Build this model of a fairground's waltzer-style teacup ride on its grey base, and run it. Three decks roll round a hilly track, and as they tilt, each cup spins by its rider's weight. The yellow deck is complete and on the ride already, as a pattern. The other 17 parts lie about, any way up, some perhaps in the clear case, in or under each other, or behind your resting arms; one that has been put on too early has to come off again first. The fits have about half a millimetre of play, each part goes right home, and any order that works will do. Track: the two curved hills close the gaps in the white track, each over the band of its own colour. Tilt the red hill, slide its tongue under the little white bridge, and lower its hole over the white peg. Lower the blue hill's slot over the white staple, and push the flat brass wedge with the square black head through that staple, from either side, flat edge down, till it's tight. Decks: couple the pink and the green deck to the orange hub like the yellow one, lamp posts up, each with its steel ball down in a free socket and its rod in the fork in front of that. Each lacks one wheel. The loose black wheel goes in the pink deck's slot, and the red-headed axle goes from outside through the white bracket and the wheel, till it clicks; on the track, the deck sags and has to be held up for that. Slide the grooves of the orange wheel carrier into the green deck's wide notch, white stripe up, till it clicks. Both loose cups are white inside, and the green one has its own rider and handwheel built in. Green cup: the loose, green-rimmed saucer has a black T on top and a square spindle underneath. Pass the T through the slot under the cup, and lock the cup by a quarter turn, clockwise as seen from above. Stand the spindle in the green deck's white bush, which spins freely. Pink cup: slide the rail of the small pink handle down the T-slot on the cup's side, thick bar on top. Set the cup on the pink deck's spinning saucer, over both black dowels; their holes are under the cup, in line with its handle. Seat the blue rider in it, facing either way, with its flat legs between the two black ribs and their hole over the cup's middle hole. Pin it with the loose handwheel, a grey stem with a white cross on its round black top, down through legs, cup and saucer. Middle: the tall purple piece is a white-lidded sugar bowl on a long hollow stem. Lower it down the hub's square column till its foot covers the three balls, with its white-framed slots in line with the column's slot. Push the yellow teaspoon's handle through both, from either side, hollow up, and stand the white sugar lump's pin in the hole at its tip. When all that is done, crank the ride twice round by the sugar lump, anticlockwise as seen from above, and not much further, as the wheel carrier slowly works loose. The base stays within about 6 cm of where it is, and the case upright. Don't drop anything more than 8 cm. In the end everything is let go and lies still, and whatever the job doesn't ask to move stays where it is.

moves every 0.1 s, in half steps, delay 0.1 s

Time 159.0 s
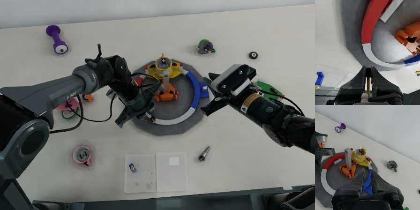C564 R529628335449541576578486560014 L490657317535593488573482566012

R588474500498530498500 L517466523525518511490
R588476496498530500500 L519466525525518511490
R587478490498530500500 L523464529525518511490
R587478484498530502500 L524464531527518511490
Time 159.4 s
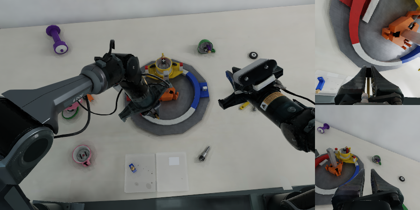C564 R543624335463541583588486546014 L493654319527596495581480555012

R585478482498530500500 L525466529525516511490
R583480476496530502500 L525470529525516511490
R582482470496530502500 L528474531525516511490
R576486468496528504500 L527480529525516513490
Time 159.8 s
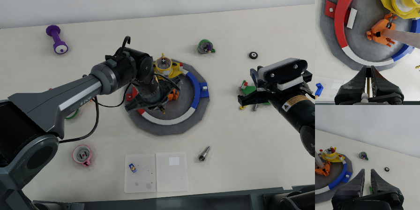C564 R558619333478541588595488529014 L497650323521598506588478543012

R574490462496530504500 L532486532525516513490
R574492456496530504500 L536490532525516513490
R568492455496530504500 L536492532523514513490
R565496449498530506500 L542496532525514513490
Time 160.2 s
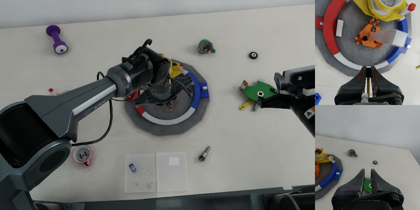C564 R570617327492542590599491513014 L503649327515598516593481531012

R563498441498532506500 L548500534527516513490
R557500445496528506500 L546502532525514511490
R553502439496530506500 L553504531526516509490
R551504432498532508500 L558504533528516509490
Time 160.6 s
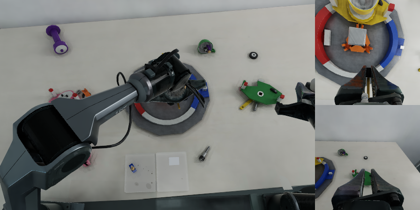C564 R580615318505542591600496496014 L509652330508596526597486520012

R545508436498528508500 L557502531528516507490
R539514432498530508500 L565502527530518507490
R536516426498532510500 L575504526532520506490
R527516437498526508500 L565498523528516503490
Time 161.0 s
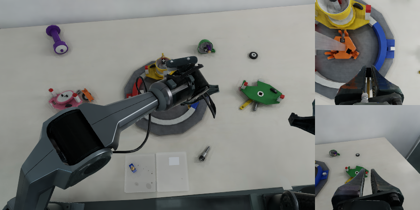C564 R587615308518542589598502480014 L518655333505593537599491508012

R516512463496516504500 L571498518528518503490
R503508484498506502500 L579498516532520504490
R498502494 L565496515528516501490
L572496506528518499490
